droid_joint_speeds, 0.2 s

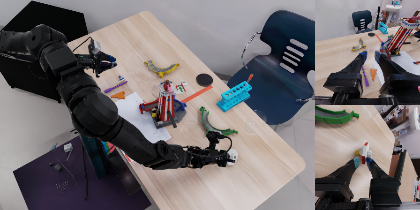R joints 37 31 -64 24 28 -2 4, 408 -330 44, 76 -13 -64, 32 -77 55, 16. L joints 51 -53 -2 107 -39 -2 -23, 236 215 202, 90 -34 -27, -35 -94 0, 20. Camera -98 -572 1094, 33 47 -82, 83 -56 1

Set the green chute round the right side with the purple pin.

[-0.10, 0.22, 0.03, 0.44, 0.05, -0.11, -0.20, 0.88, 0.00, 0.00, 0.00, 0.00, 0.00, 0.00, 0.00, 0.78]
